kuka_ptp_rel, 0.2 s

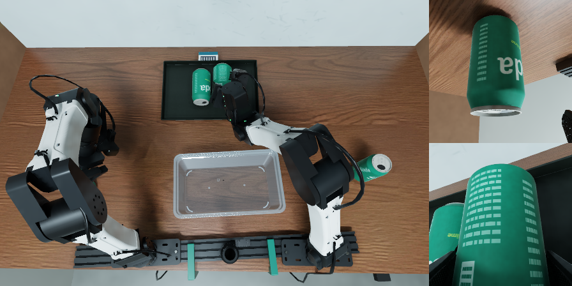R joints 31 125 74 24 14 33, 524 13 90, 87 23 -44, 4 -92 -39, 67. L joints 16 106 81 -83 -35 61, 227 428 141, -41 46 -78, -75 -67 0, 101. Camera 49 34 808, 35 1 -94, 0 -100 -2

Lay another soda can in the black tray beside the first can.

R: PTP_REL {A1 -0.01, A2 0.01, A3 0.04, A4 -0.03, A5 0.00, A6 0.08}
R: GRIP(62.2)
L: PTP_REL {A1 0.05, A2 0.10, A3 0.10, A4 0.02, A5 -0.01, A6 0.07}
L: GRIP(100.7)
